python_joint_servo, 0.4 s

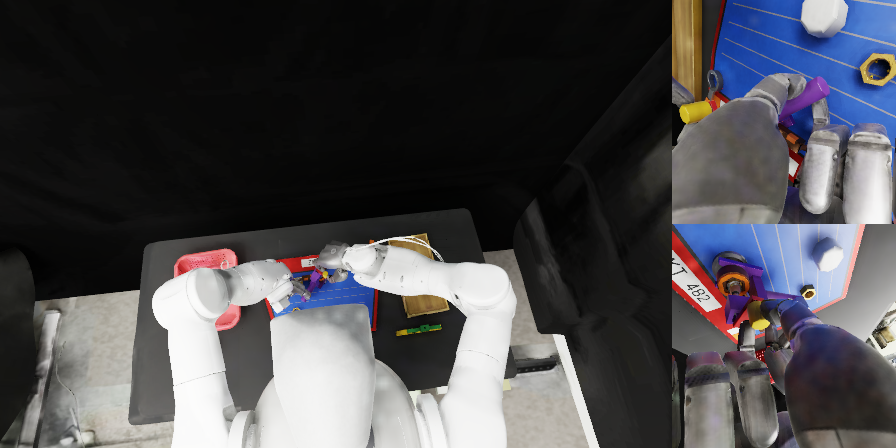R joints 91 -28 -23 84 -97 1 -2, 443 1 128, -7 15 -99, -85 -52 -2, 15, tips -46 -83 193, -43 -106 194, -26 -77 96, -8 -80 90, 10 -87 79. L joints 111 -12 -68 83 16 -7 -18, 395 72 61, -42 -57 -71, 41 57 -71, 15, tips -44 84 190, -44 108 192, -25 79 99, -6 81 93, 14 87 83. Camera 62 -8 1295, 43 -3 -90, -9 -100 -1
right.servo_j([1.586, -0.496, -0.401, 1.466, -1.693, 0.014, -0.028])
right.gripper.move(0.015)
right.move_thumb(-0.046, -0.083, 0.193)
right.move_index(-0.043, -0.106, 0.194)
right.move_middle(-0.026, -0.077, 0.096)
right.move_ring(-0.008, -0.080, 0.090)
right.move_little(0.010, -0.087, 0.079)
left.servo_j([1.937, -0.202, -1.179, 1.449, 0.288, -0.121, -0.323])
left.gripper.move(0.015)
left.move_thumb(-0.044, 0.084, 0.190)
left.move_index(-0.044, 0.108, 0.192)
left.move_middle(-0.025, 0.079, 0.099)
left.move_ring(-0.006, 0.081, 0.093)
left.move_little(0.014, 0.087, 0.083)

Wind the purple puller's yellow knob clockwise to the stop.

right.servo_j([1.586, -0.494, -0.401, 1.467, -1.692, 0.013, -0.029])
right.gripper.move(0.039)
right.move_thumb(-0.051, -0.072, 0.197)
right.move_index(-0.047, -0.116, 0.197)
left.gripper.move(0.000)
left.move_thumb(-0.044, 0.083, 0.191)
